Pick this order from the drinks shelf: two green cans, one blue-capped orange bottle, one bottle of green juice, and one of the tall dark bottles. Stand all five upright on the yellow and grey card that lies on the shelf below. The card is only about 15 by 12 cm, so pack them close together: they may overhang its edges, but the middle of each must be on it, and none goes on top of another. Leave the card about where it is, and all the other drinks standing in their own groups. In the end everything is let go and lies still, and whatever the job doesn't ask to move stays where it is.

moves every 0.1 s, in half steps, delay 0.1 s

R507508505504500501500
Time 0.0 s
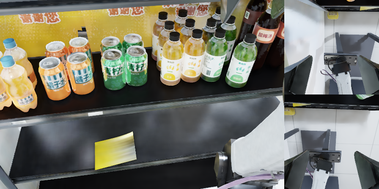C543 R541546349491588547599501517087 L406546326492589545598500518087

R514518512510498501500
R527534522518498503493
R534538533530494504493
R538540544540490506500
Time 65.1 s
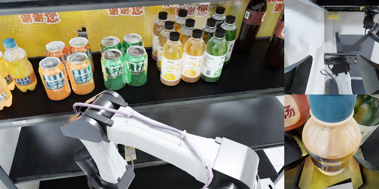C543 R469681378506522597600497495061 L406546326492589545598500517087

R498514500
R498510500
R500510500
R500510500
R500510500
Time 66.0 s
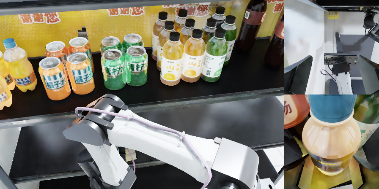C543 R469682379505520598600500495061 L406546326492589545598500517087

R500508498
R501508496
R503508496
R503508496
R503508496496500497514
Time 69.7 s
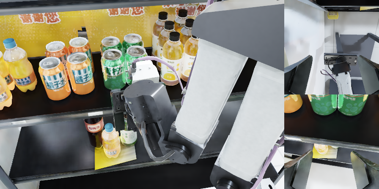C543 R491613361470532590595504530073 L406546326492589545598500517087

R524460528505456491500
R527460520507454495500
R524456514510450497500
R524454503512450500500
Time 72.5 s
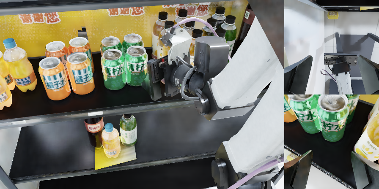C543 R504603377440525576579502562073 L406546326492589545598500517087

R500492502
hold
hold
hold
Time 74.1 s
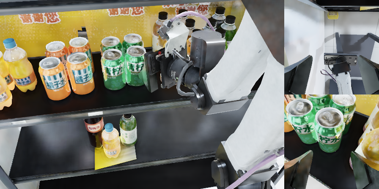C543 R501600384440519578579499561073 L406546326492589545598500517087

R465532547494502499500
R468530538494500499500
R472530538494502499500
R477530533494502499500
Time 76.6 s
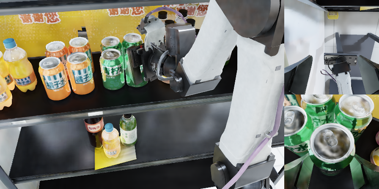C543 R491605393438528574577502564065 L406546326492589545598500517087

R500464502510498503490
R499464504510498503490
R497464506512498504490
R497466508511498506490
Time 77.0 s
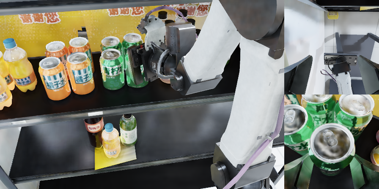C543 R491605392439529573577502564065 L406546326492589545598500517087

R495470507512498504490
R495476507510498503490
R495478507510498503490
R495482505510500503490
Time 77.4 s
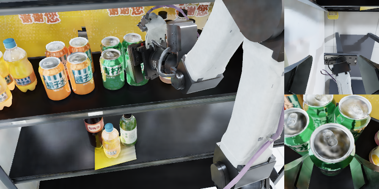C543 R491603392438528573577502564065 L406546326492589545598500517087

R497484506508500503490
R499488504
hold
hold
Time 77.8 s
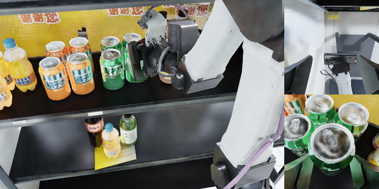C543 R491601393437524574577501564065 L406546326492589545598500517087

hold
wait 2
R512500486
R524500471
R534500459
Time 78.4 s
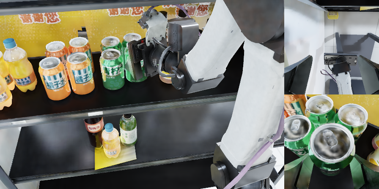C543 R492600392437523574577501564065 L406546326492589545598500517087

R535502453
R521504451498502498490
R506508446496504497490
R487510437496510497490
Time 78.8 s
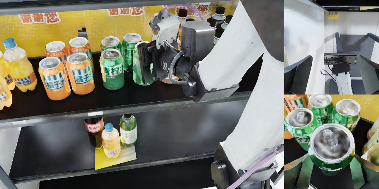C543 R497597386438521576578500563065 L406546326492589545598500517087

R478512430496518499490
R469518423494524499490
R476520428494532499490
R487520437496540497490
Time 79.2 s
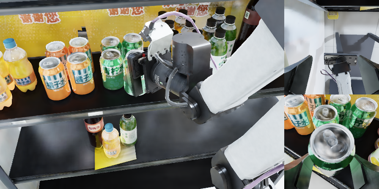C543 R490595372439518577578500562065 L406546326492589545598500517087

R498524443496544497490
R510532447495548495490
R521536451495550493490
R528540462495550493490
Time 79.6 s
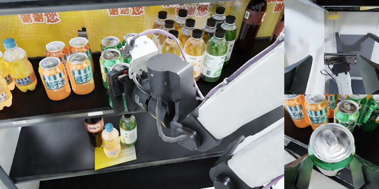C543 R482596359445516582583501556065 L406546326492589545598500517087

R535546471495548491490
R537566485494550489490
R533584493492550487490
R529594498492550489490
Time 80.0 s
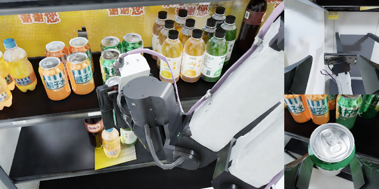C543 R481602352457520588590501544065 L406546326492589545598500517087

R522586503497550495490
R511574508502548502490
R511574510504546503490
R519580509506544501490
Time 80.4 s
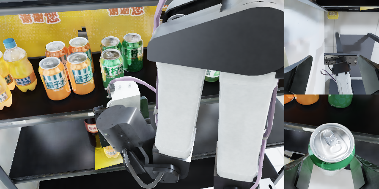C543 R480617351473527592596500528065 L406546326492589545598500517087

R527588506507542497490
R536596505507540493490
R542596506508538489490
R545596509510536487490
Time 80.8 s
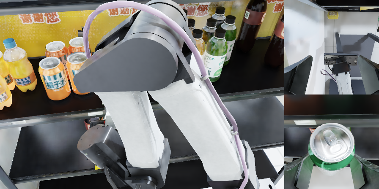C543 R477630353484527595599505515065 L406546326492589545598500517087

R551596510511534483490
R557598510509534481490
R563598511509532477490
R571598512510532475490
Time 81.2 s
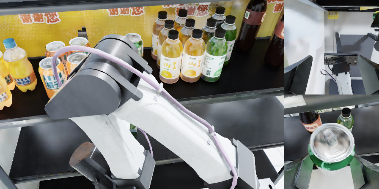C543 R475644355493526596599511505065 L406546326492589545598500517087

R581604512509532469490
R589602515509534467490
R591594515509532465490
R594574508507528463490
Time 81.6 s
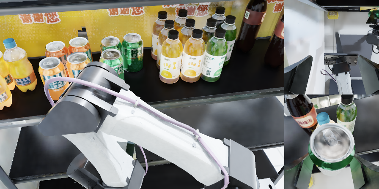C543 R473658358499526597599515496065 L406546326492589545598500517087

R598566504506526458490
R599558502506524458490
R597558502506524458490
R599554498504522456490
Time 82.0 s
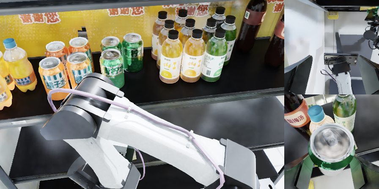C543 R473665361505525597598517491065 L406546326492589545598500517087

R598546494504520456490
R598540494504520456490
R598538494504520456490
R598538496504520456490
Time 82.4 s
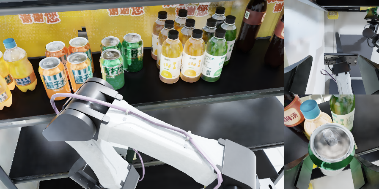C543 R474669363507525596598517488065 L406546326492589545598500517087

R597538498502520456490
R599538498502520456490
R596534494502518456490
R595532490502516456490
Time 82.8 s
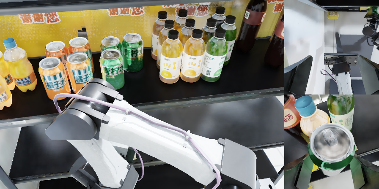C543 R474670365509525596597518486065 L406546326492589545598500517087

R593530485502516456490
R591528485502516456490
R589526483502514456490
R589526483502514456490
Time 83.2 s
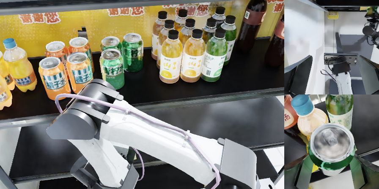C543 R475671365510525596597517485065 L406546326492589545598500517087

R585522484502514458490
R570512488501512464490
R550500493502510472490
R533496497503508480490
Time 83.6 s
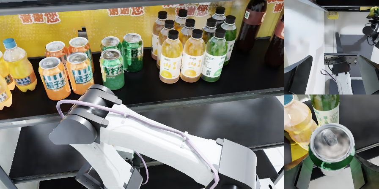C543 R482675364517524596598506482065 L406546326492589545598500517087

R521496497502504486490
R512498498501502492490
R504498499
hold
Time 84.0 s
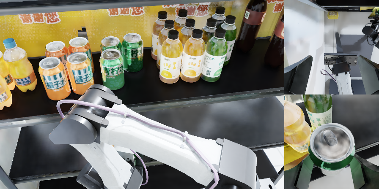C543 R485674364521521596598500479065 L406546326492589545598500517087

hold
hold
hold
R498504512
R500508524498496502490
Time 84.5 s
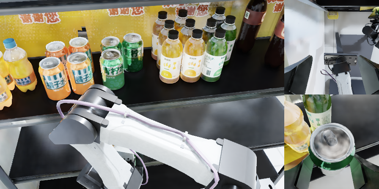C543 R486674364521521596598499479065 L406546326492589545598500517087

R499510534
R494512540497494506490
R483508536499492510490
R471504534500490512490
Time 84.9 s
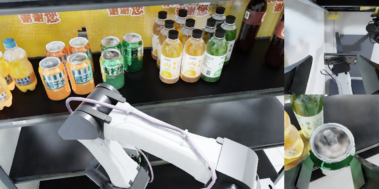C543 R491676367525521595597493476065 L406546326492589545598500517087

R465502531500488514490
R467502530500490514490
R471502522500490514490
R473508520500490514490
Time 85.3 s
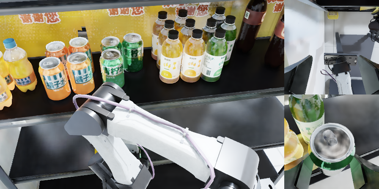C543 R491676371524521595597493477065 L406546326492589545598500517087

R473514516500490514490
R473514516500490514490
R472514514500490514490
R470514512502490516490
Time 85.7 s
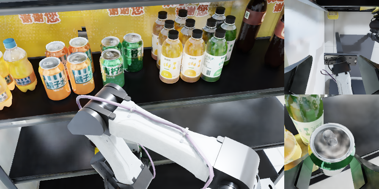C543 R492678372524521595597492477065 L406546326492589545598500517087

R468512509502490516490
R471508508502490516490
R471506508500490514490
R471506508500490514490
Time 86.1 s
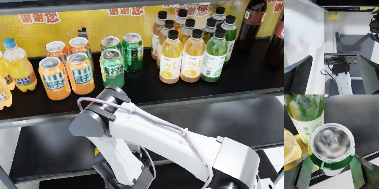C543 R492679373524521595597493477065 L406546326492589545598500517087

R471506508500490514490
R471506508500490514490
R475506506498490512490
R481506503499492508490
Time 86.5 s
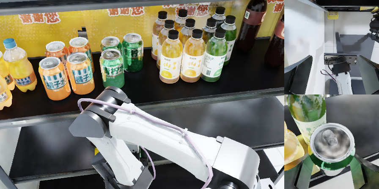C543 R490679373522520595597496478065 L406546326492589545598500517087

R486504502497494506490
R492504501
R494504499
R494504499
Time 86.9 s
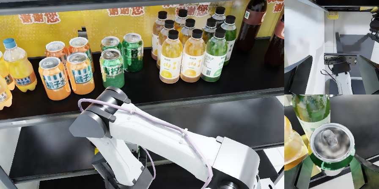C543 R489679374520521596598499480065 L406546326492589545598500517087

R496504499
R496504499
R496504499
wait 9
R498502500498498500519
R498502500498498500519
R498502500498498498516
R508492501505506497500
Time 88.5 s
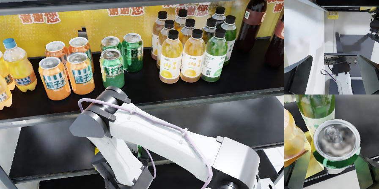C543 R487681374516524596599500483082 L406546326492589545598500518087

R512488502507508495500
R512488502507508497500
R512488502507508497500
R510490501507506497500
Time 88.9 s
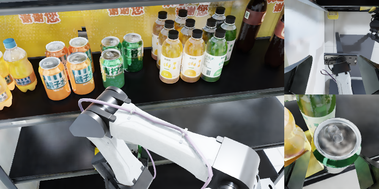C543 R487681373516524596599500483083 L406546326492589545598500518087

R506492501505504497500
R496490485
R491490468
R485492449
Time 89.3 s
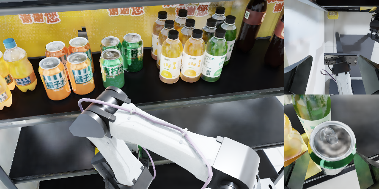C543 R488680373520522596598499480083 L406546326492589545598500518087

R479492436
R483492437
R490494444
R503490454
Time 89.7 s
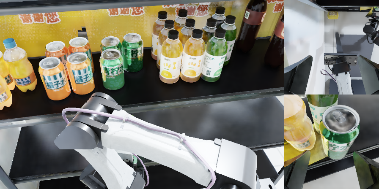C543 R483679365517522596598500483083 L406546326492589545598500518087

R512484461498502498500
R513462468496498497500
R512444473494492497500
R501412480492488497500
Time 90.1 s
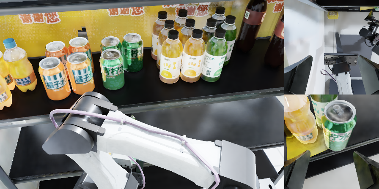C543 R483676359516522596599500483083 L406546326492589545598500518087

R488392484492484501500
R475374490490478503500
R469370491487474504500
R475370494486468502500
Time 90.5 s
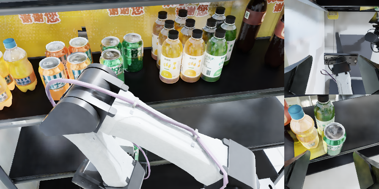C543 R484657357512524596599500488083 L406546326492589545598500518087

R479372495486466500500
R486374498488464496500
R492376503491462495500
R499384506495460495500
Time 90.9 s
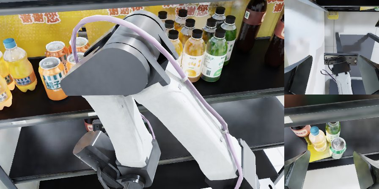C543 R483633357498528596600502502083 L406546326492589545598500518087

R503392505497456493500
R506406503499454490500
R504414503501452490500
R504432499502454486500
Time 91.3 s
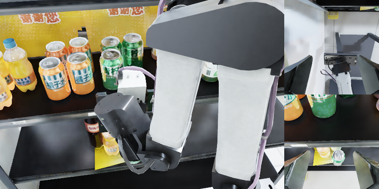C543 R485612359483524595599505516083 L406546326492589545598500518087

R503450496502454486500
R497470495500458484500
R494484497498462484500
R486496502496468485500
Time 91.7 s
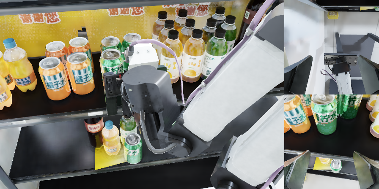C543 R488599362471519594596504529083 L406546326492589545598500518087

R481502507496472489500
R471510516495476493500
R462506523496480497500
R458502526498482502500
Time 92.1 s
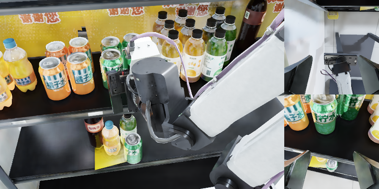C543 R489601364467524591594498535083 L406546326492589545598500518087

R459490518503484507500
R461480519506486511500
R463476519506486511500
R464476523506488511500
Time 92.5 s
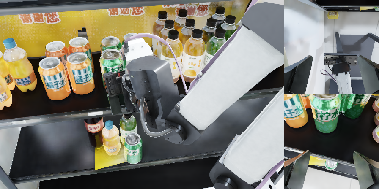C543 R487604367465528590593496537083 L406546326492589545598500518087

R464476523506488511500
R465480521506488511500
R465480521506488511500
R467478515506488511500
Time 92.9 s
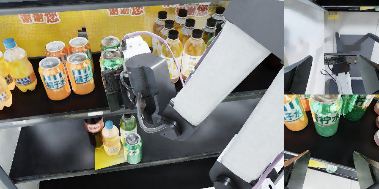C543 R486604369465528590593497537083 L406546326492589545598500518087

R470474512506490511500
R471474508507490509500
R473476508507490509500
R473476506507490509500
